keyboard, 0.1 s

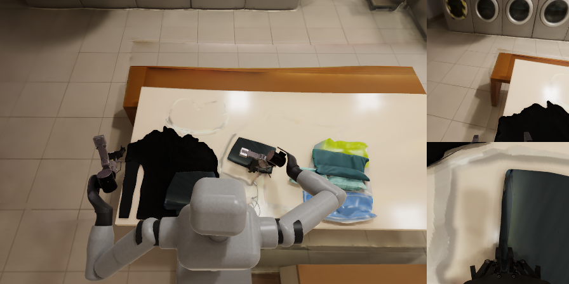R 226 1376 582, -39 89 22, 35 -8 93, 10. L -472 1115 554, -23 52 82, 96 0 27, 71. Camera 1406, 1 88 47, 100 -1 0

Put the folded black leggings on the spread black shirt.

R> a1 r3 w1 x10
